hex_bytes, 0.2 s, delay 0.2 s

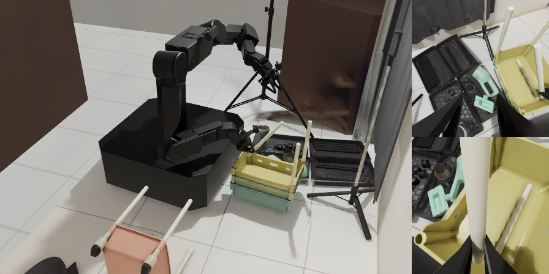R 227 1163 1586, 66 75 9, 8 4 -100, 13. L 356 937 1788, 53 67 -52, -70 0 -71, 44. Base. Camera 1403, 0 56 83, 100 0 0

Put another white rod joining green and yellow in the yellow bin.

77B7F182E753691900FFF8008008008008008008FA800800800
